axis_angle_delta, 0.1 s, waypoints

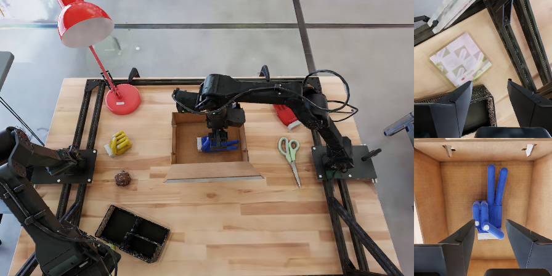R 85 -43 112, 0 -9 -100, -100 -2 0, 37. L -263 342 86, -1 32 -95, 50 82 27, 41. Camera -253 8 834, 40 -2 -92, -2 -100 1

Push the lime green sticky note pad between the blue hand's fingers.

right position: 0.0 0.0 -0.1; rotation: -0.41 0.28 -0.87 0.4; gripper: 7.8
left position: -0.5 0.0 -1.0; rotation: -0.17 0.15 -0.97 5.6; gripper: 8.0
